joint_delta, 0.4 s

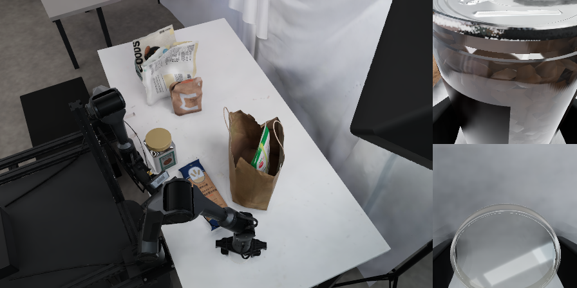R joints -20 106 -49 0 38 -83, 268 -395 15, -1 0 -100, 89 -45 -1, 75. L joints -84 127 -43 -15 -57 3, 119 -157 38, 35 -86 -38, -93 -38 0, 74. Camera 23 -745 1217, 24 53 -81, 91 -41 0

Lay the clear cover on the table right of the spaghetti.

R498506500494493491459 L500500500500500500459
